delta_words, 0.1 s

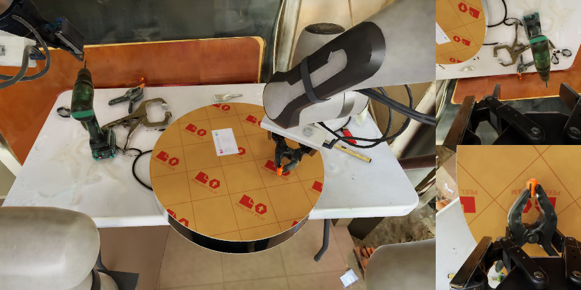R 187 577 484, 0 100 -1, -86 0 51, 61. L -317 298 504, 5 87 50, -100 1 8, 88. Camera 694, -1 75 66, 100 1 0

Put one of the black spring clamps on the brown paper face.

R down 15 away 1 ccw 2 close 40
